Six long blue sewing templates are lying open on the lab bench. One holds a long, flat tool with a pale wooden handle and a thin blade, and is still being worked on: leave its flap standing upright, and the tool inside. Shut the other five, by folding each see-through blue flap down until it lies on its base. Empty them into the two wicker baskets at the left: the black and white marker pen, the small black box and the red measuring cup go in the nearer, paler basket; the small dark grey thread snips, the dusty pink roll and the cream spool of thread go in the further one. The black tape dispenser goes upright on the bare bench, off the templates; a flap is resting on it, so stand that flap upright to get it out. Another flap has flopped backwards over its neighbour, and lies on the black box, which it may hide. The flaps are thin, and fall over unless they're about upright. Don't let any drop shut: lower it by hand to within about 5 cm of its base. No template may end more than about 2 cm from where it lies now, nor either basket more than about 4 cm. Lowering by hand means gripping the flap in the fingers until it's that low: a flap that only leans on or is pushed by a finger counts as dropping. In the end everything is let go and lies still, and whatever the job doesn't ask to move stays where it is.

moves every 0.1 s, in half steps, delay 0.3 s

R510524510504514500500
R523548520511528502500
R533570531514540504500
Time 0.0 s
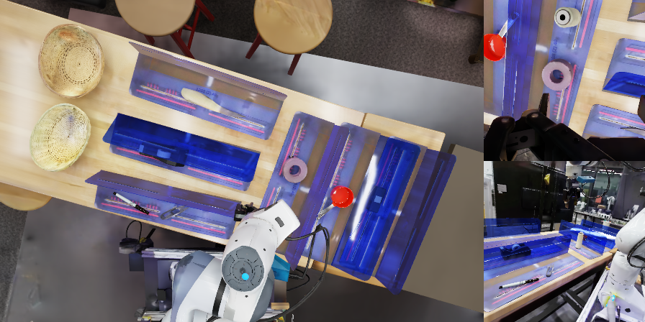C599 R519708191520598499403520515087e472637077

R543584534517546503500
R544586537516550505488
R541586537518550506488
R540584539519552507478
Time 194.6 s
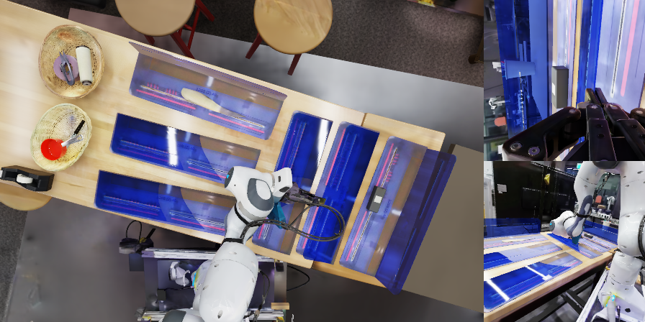C599 R570766179590533471469595509003e482648135

R499496497
R499498497
hold
hold
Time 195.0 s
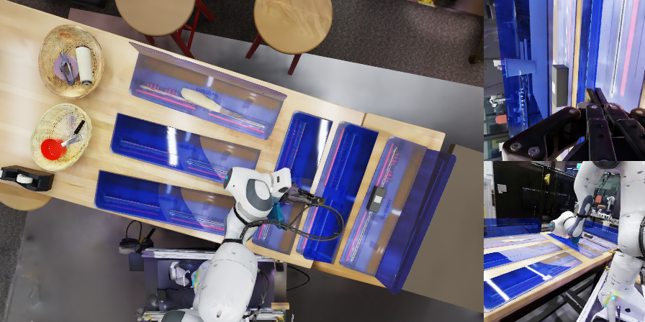C599 R570766179590533471469595510003e482648135

hold
hold
hold
hold
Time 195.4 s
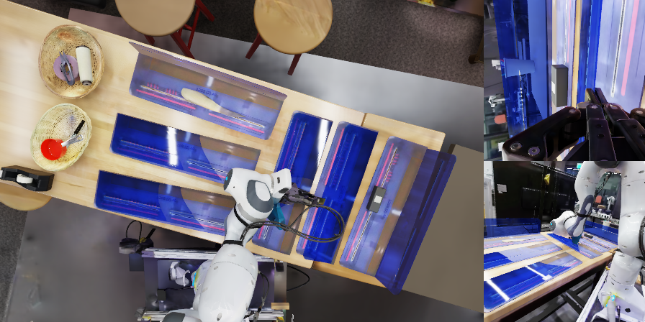C599 R570766179590534472468594510003e482647134

R501500498500502500514
R501500498500502500514
R501500498500502500513
hold
hold
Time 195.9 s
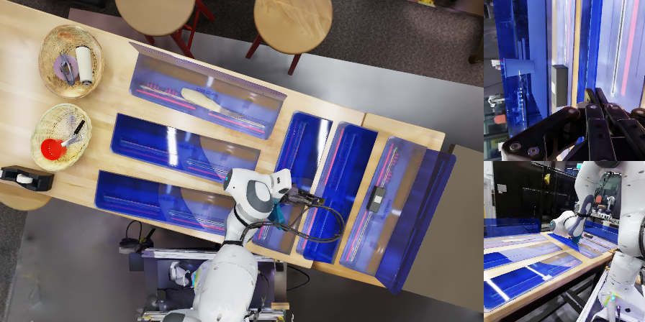C599 R570766179590534472468594510013e482647134

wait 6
R495500501
R491500504
R471496511
R453492517499500502500
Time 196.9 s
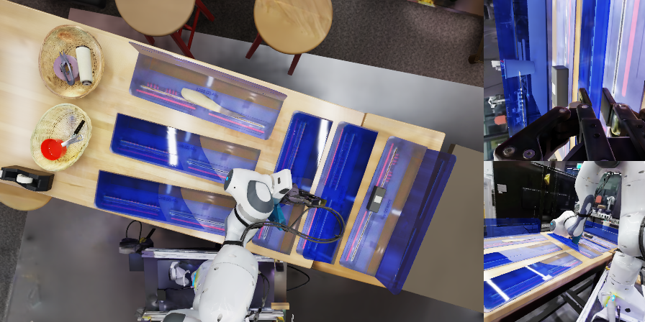C599 R570766178590534471468594511017e482647134

R471486518503498511500
R494478515504498521500
R533474507508498535508
R561474503511498545508
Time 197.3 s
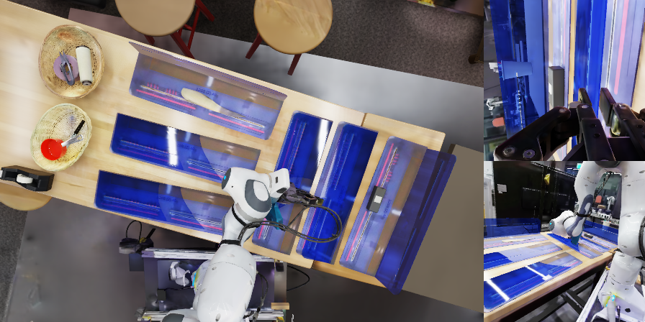C599 R566767180589536471466593512017e482646132

R580474498514498552514
R584474498516496553508
R582476501516494553514
R578478505516494553507
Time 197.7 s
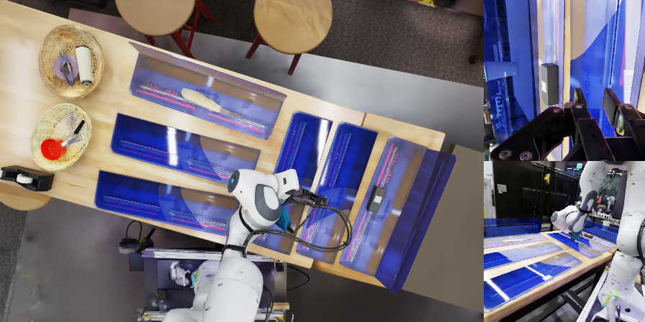C599 R573764180581552473451585517027e484643125

R577482510516492553513
R579484511515492550507
R583484513515492550515
R585488512514492547511
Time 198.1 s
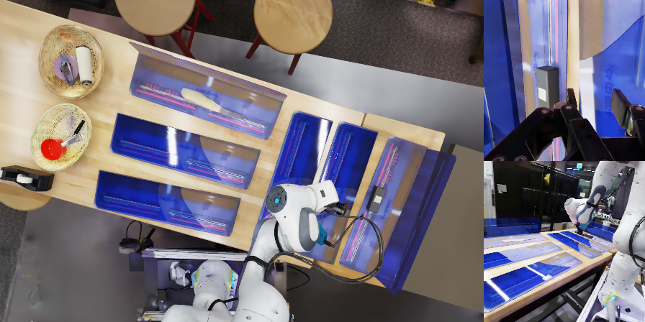C599 R585760178562575478429566525040e488641117

R590492515514492547512
R594498517513492546506
R596502518510492547500
R593506519509492549500
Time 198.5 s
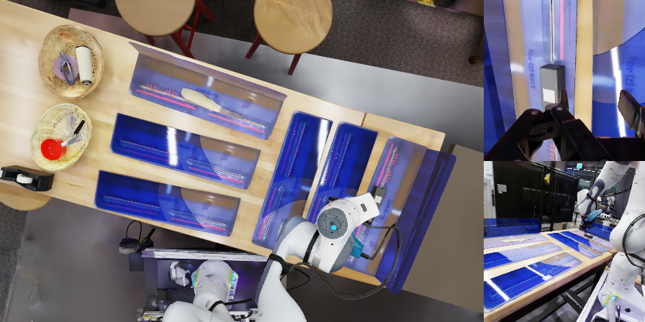C599 R598754177537592490413539531058e493642116

R589510521507492548500
R582514522506492545500
R568520523505492535500
R548538525500492523500
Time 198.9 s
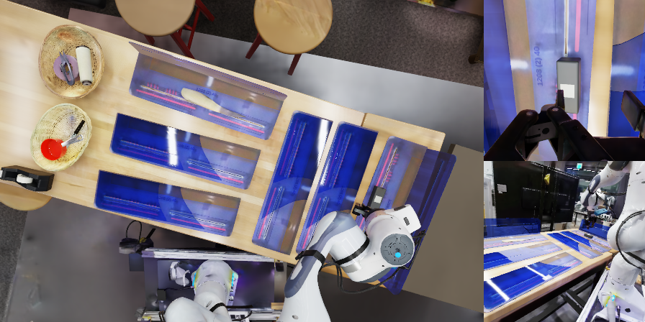C599 R609750176515599498406515532060e502646121

R530550524498494515500
R515556522496494511500
R507552520495496509500
R505546515496496507500
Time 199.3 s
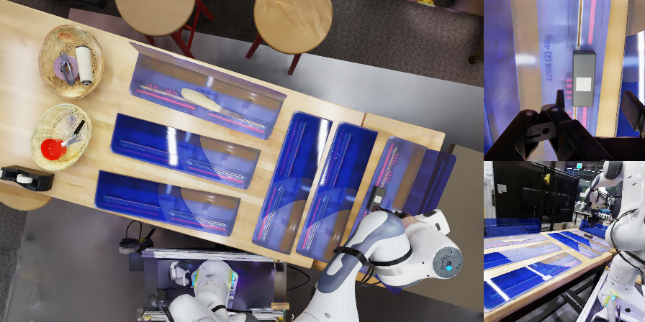C599 R616751177504600501405504531060e509651124

R505542512497496505500
R506540510499496506500
R507540508499496506500
R507538508497496505500
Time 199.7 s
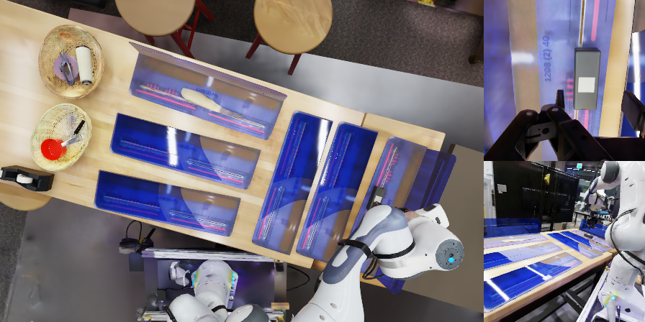C599 R617756178502600501405502531060e512654127

R506532510
R505528512
R505524512
R503522511
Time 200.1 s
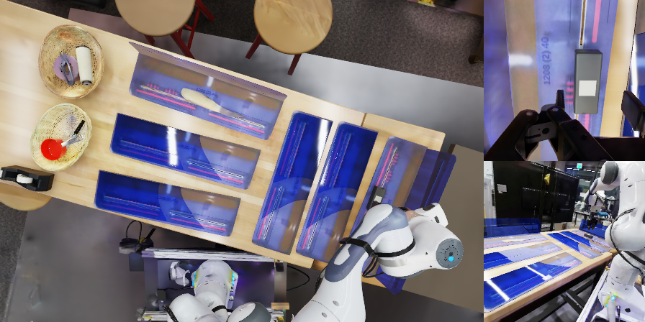C599 R617758178501600501405501530060e513655127

R502522508
R502522508
R501516505
R502508504
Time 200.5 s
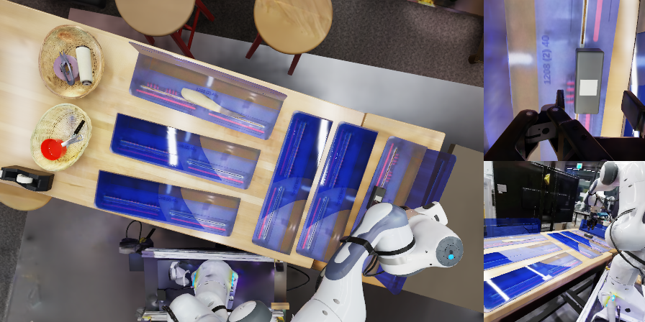C599 R617759179501600500404501530060e514656128

hold
R498496499
R498494496
R497496498
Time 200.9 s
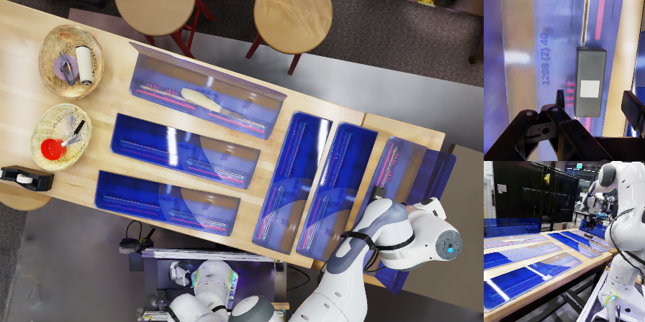C599 R618762180500600499404500529060e516658129

R497496498
R497496498
R497496498
R497496498
R497496498
R497496498
R497498498
R497498498
R497500498
R497500498
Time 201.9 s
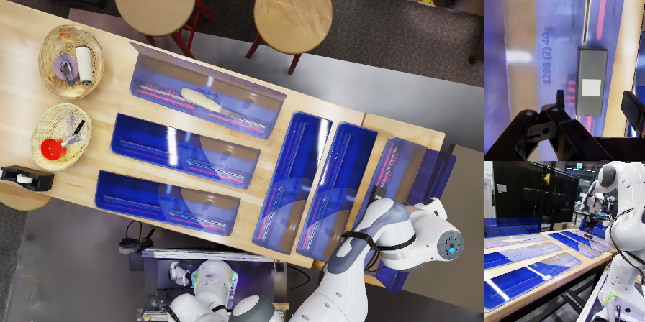C599 R618761179500600499404500529060e516658129

R497502498
R497502498
R497502498
R497502498
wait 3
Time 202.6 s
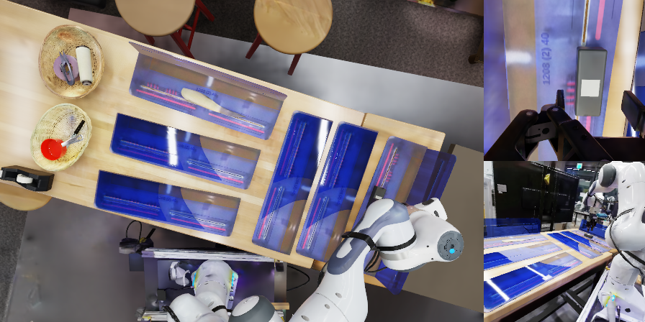C599 R618761179499600499404500529060e516657129

hold
hold
R501522503501502498500
R500538504
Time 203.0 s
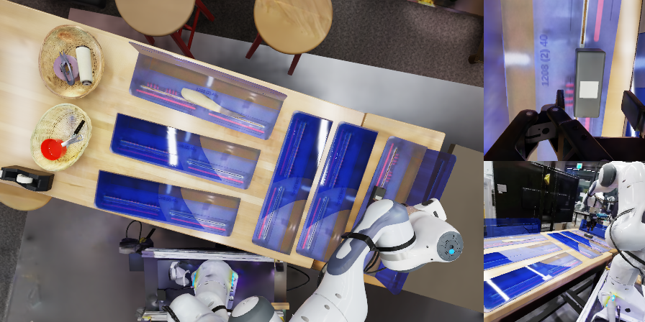C599 R617761179499600499404499529060e515657129

R501550505
R503550506
R509548508
R514542508
R517538507
R517536507
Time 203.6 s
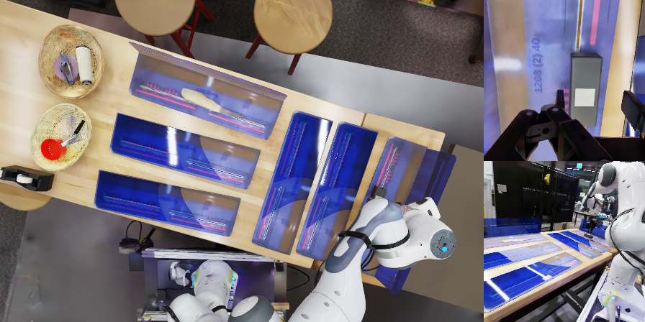C599 R615766179499600500404499529060e516658129

R517534507
R517534507
R517532507
R517526507
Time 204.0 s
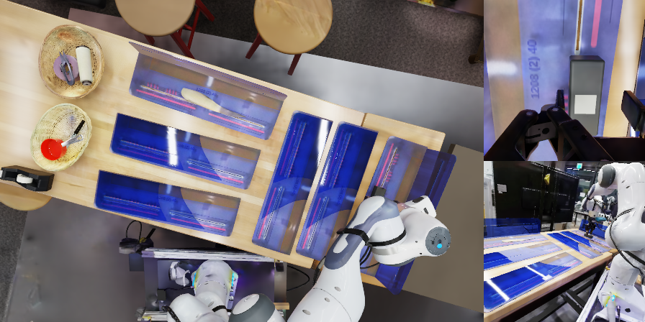C599 R615770179499600500404499529060e516658130

R517522507
R517518507
R517514507
R518514506
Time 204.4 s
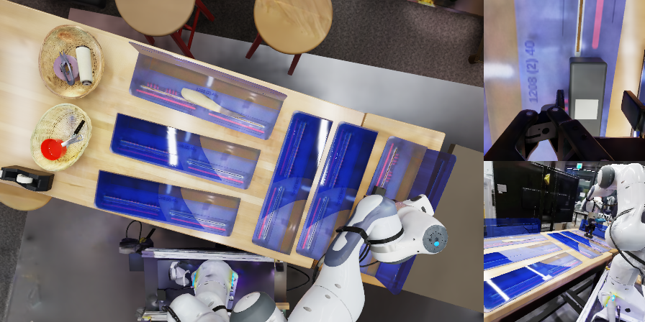C599 R615772179499600499404499530060e517659131

R518514506
R516514505
R511510504
R510504503
